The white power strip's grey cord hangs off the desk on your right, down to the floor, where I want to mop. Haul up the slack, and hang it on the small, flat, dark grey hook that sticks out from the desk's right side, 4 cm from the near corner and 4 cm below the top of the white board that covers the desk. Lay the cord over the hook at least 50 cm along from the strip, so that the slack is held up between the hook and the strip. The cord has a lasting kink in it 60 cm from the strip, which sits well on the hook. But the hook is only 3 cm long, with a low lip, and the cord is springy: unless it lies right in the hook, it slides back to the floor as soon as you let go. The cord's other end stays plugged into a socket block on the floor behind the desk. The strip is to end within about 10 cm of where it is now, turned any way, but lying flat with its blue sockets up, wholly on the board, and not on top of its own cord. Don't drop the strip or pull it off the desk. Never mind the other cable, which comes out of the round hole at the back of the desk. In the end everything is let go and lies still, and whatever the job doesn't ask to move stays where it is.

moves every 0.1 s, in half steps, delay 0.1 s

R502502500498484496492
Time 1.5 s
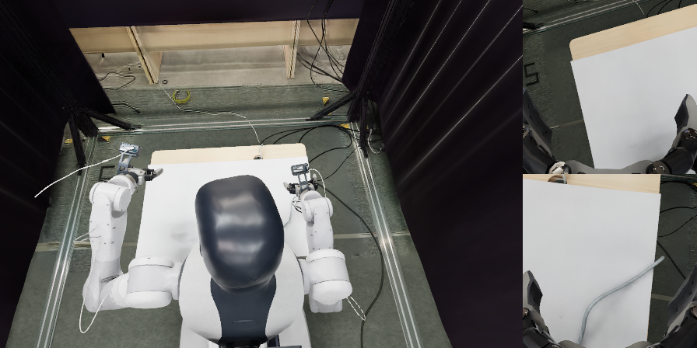C561 R542799412483556581598499521127e560797291 L392759405513559580598504481126e376767290

R502504502495468491492
R515504508495466487486
R517502510497466488490
R517506508500466486487
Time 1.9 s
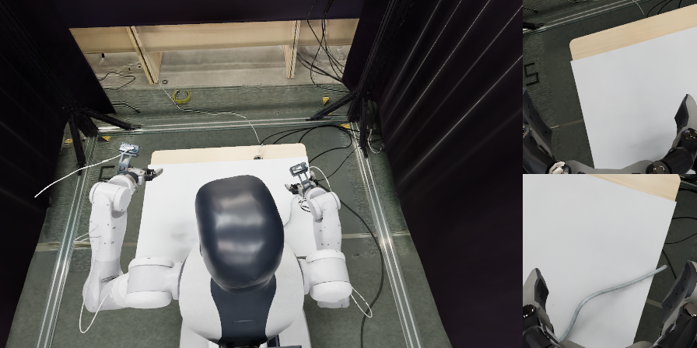C561 R541800412469559574590494543114e567796295 L392759405513559580598504481126e376767290

R519508508500466486492
R515508508502464486488
R519508510502466486492
R517508510504466486489e559468527
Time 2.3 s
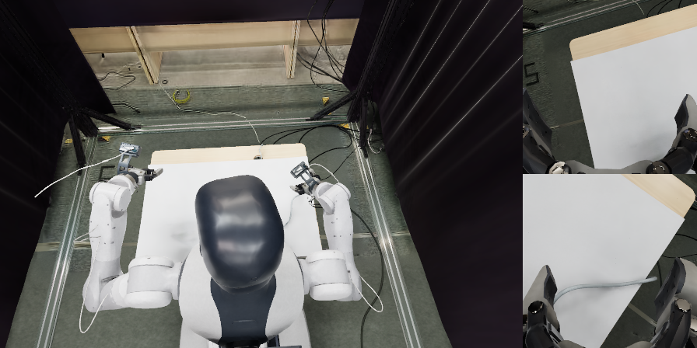C561 R543802413456563564575486565100e578792300 L392759405513559580598504481126e376767290

R513510510504466484492e563462527
R511514505504466482489
R511514505504466482492
R511514505504466482490e551454528
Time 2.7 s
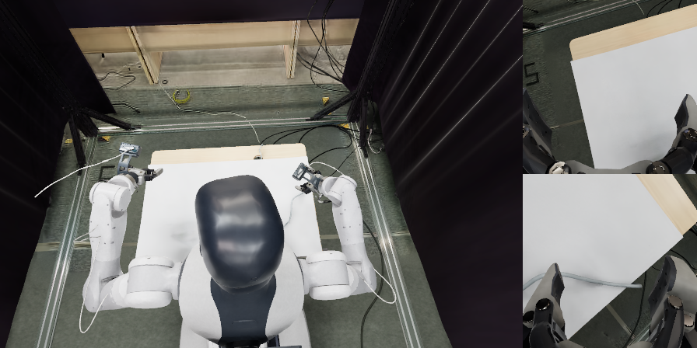C561 R545803414448566554553476581086e589785306 L392759405513559580598504481126e376767290

R513512506506466483493e553450528
R516516504504468478490
R512518503504468478493
R512518503505468476490e570400538
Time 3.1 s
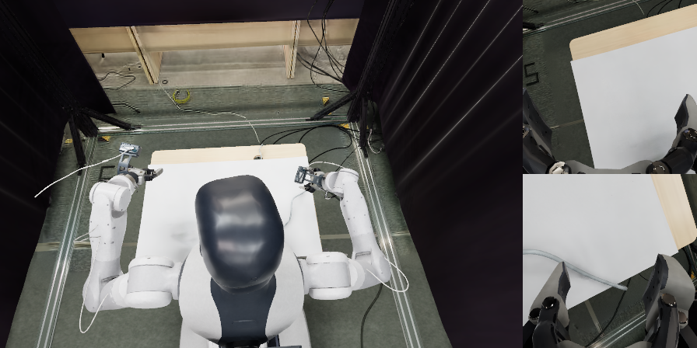C561 R547805415444570544529466590075e598775312 L392759405513559580598504481126e376767290

R516522500503468474493e558398541
R516522502501470474490
R516522502501470474493
R514520502501470472489
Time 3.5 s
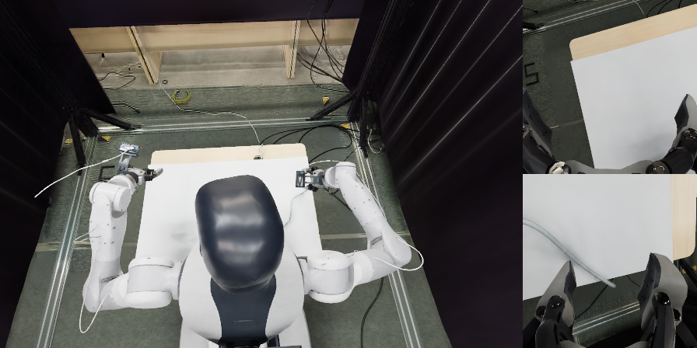C561 R549809416448578534502461592063e608757320 L392759405513559580598504481126e376767290

R516520502501472470492
R514520502499472470489
R514520500495472471493
R514520502495474469490
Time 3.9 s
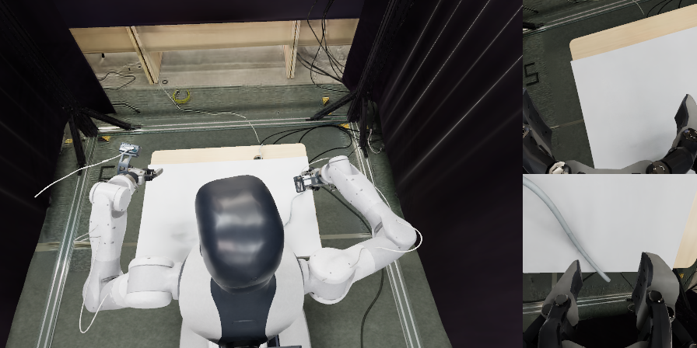C561 R551814415458588524475464590050e609744329 L392759405513559580598504481126e376767290

R516520504496476467493
R512524499491476469492
R514524500491476469495
R516524500491478469500
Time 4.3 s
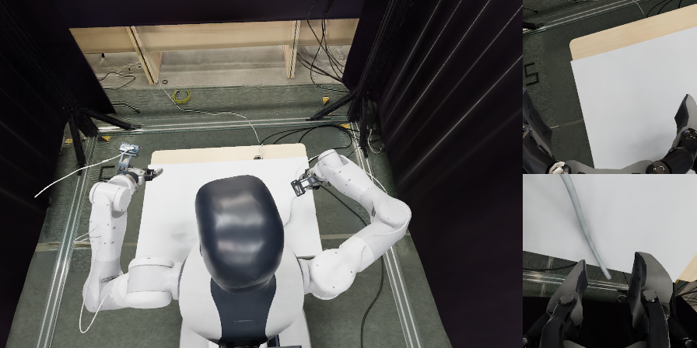C561 R553818415474596513453476585040e604732340 L392759405513559580598504481126e376767290

R514522498491482473500
R512518499492484479500
R510516499494488483500
R508514497494490485500
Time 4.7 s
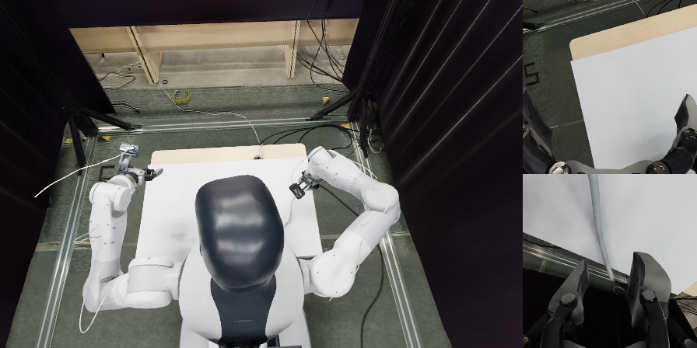C561 R554823414489599505439489579038e595724349 L392759405513559580598504481126e376767290

R506514497492490485500e460474530
R508514499494490485500e456476531
R506510501495492489500
R506504501497498494500
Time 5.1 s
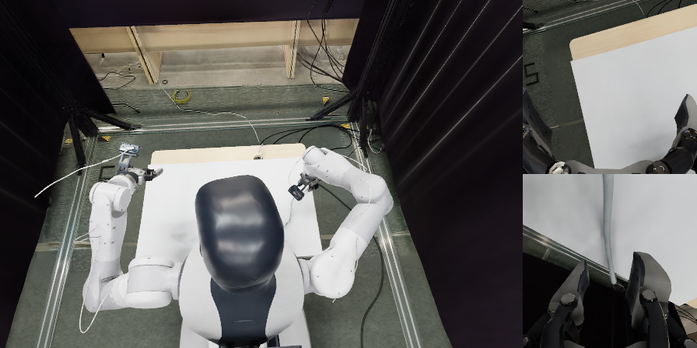C561 R555825413498600500433499575038e589721354 L392759405513559580598504481126e376767290

R504500502
hold
hold
hold
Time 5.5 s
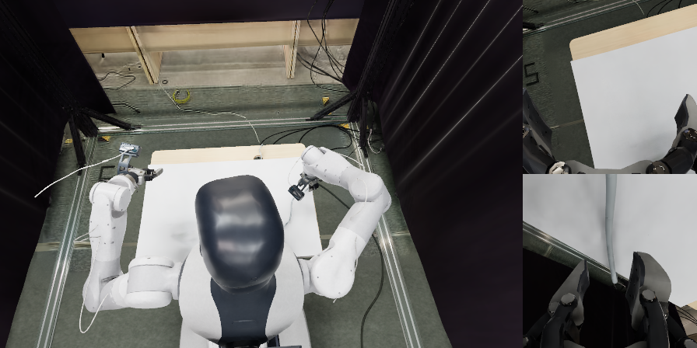C561 R556825414500600499433501574038e587720355 L392759405513559580598504481126e376767290

R500508500500500500495
R500514500500498500495
R500514500
R500514500500498500495e479482512
R500514500e472478513
